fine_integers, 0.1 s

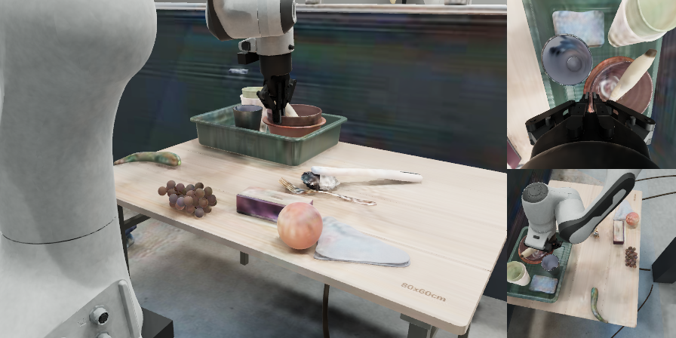R 719 116 97, 13 -2 -99, 97 -19 13, 7. Camera -266 -377 363, 81 47 -35, 50 -87 0
71900,11579,9663,23450,19329,1257,700

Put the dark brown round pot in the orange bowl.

71822,11534,9571,23373,19446,1165,2411
